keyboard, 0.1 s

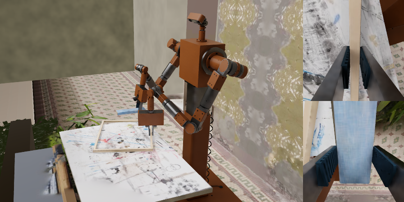R -92 799 2035, -16 99 -6, -35 0 94, 47. L -3 843 1717, 1 99 17, 100 -1 2, 12. Camera 864, 0 34 94, 100 0 0

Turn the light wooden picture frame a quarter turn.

R> x43 L> a1 s5 e1 x12
